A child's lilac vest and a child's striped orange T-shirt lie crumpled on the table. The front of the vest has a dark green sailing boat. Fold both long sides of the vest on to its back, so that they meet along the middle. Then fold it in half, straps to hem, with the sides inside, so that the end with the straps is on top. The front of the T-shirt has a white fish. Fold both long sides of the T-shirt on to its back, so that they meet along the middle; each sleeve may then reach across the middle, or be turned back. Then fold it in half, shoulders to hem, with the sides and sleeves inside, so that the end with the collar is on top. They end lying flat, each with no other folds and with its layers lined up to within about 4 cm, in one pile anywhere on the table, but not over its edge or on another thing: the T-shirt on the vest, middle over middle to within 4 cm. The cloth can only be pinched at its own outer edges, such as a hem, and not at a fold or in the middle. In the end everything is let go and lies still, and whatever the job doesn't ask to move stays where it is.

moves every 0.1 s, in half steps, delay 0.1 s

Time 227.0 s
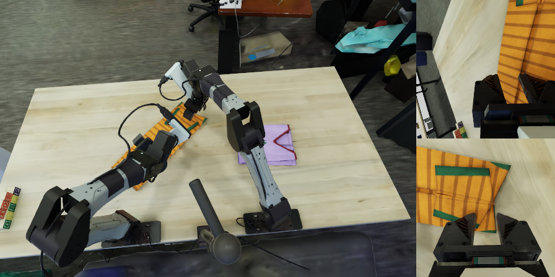C560 R482707399478597510549502587041 L438692355460565565561572467039

R523462488498490498500 L452462472527450470500
R514458499504494500500 L452464472527450470500
R507452511508498505500 L452466470527450470500
R505452516510500505500 L454470470527450470500
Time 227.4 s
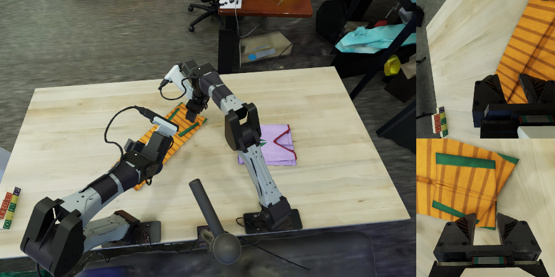C560 R484708396482598503545505589041 L432689351455564562576564489039

R502454520511500507500 L454474470527450470500
R498458518511500507500 L452478470527450470500
R497466512510500505500 L453482468527450470500
R493470509508500505500 L453488466525450470500
